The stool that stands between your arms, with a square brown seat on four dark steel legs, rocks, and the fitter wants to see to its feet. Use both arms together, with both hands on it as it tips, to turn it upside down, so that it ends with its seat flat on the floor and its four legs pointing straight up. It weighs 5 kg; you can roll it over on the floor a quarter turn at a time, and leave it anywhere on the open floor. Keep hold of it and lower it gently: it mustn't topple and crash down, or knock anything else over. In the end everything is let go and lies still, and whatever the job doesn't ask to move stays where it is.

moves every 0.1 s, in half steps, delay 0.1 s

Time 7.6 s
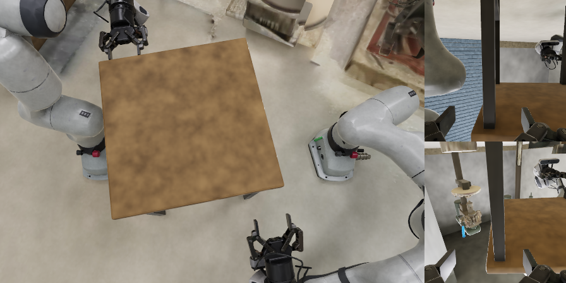C574 R535691258485469594402497483088e640681250 L427687371516500401599499516087e389616360

R484488517508500497500 L515482463
R486488512508498497500 L511484468
R487486510506498497500 L510484474
R489486508506498497500 L509486478
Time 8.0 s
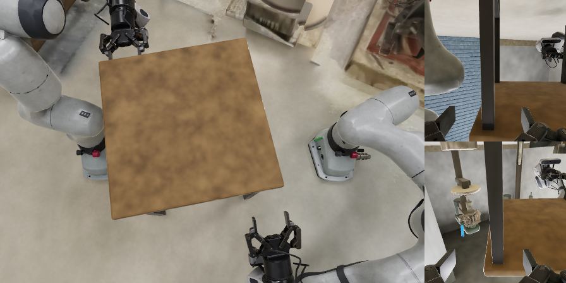C574 R534692259485468593401499483088e640681250 L428686369516498401599500516087e389615358

R491484507506498497500 L509486480
R491484507506498499500 L509486480
R491484507506498499500 L509486480
R493486507506498499500 L509486480
R493486507 L507488483
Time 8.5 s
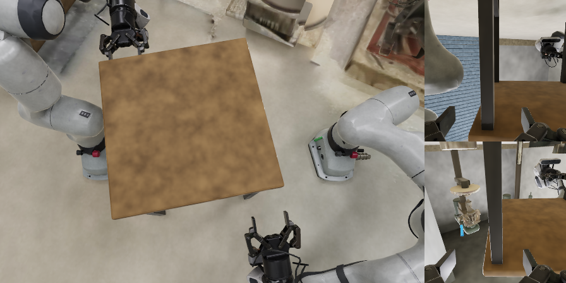C574 R534692259484468593401499483088e640681250 L428686368516498401599500516087e389615358

R493486505 L504492485
R493486505 L503496491
R493484505
R493484505
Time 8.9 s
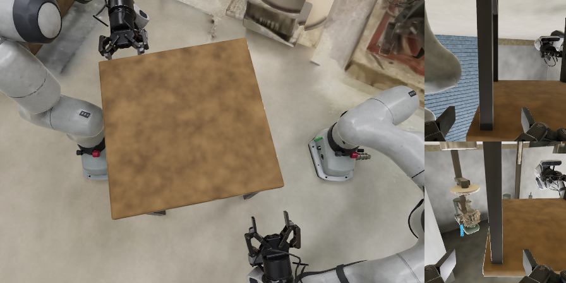C574 R534692259484468593401499483088e640681250 L429684366517498401599500517087e389614355

R493484505 L503504504
R493486505 L503504504
R493486505 L503504504
R493488507 L503504504
